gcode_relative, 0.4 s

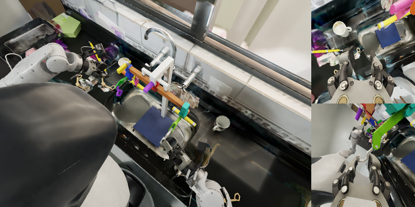R 307 -98 274, 20 97 12, 54 0 -84, 32. L 416 368 204, 58 -28 -77, -43 -91 0, 42. Camera 149 -174 931, 35 28 -89, 62 -78 0

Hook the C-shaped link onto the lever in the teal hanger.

T1 G91 G1 X0.0 Y-0.3 Z-8.7 A0.2 B-7.3 C0.1 S0.0
T2 G91 G1 X0.0 Y0.0 Z0.0 A0.0 B0.0 C0.0 S41.8
